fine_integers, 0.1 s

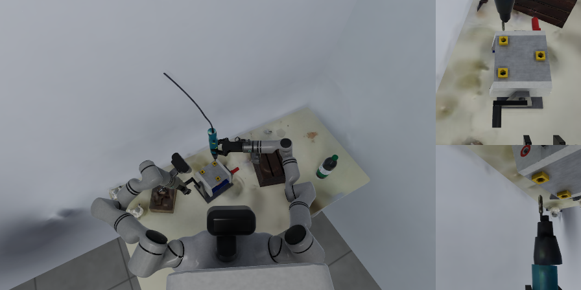R 479 19 307, 18 95 -24, -98 18 -3, 30. L 315 156 220, 21 -30 -93, -81 -58 0, 34. Camera -146 48 1287, 54 -4 -84, -4 -100 2
47919,1862,30699,-12501,14534,9400,3010,31526,15647,22038,26042,-13380,4934,3369

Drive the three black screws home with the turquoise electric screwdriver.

47974,1777,30087,-12363,14563,9564,0,31510,15640,22049,26042,-13380,4934,3408
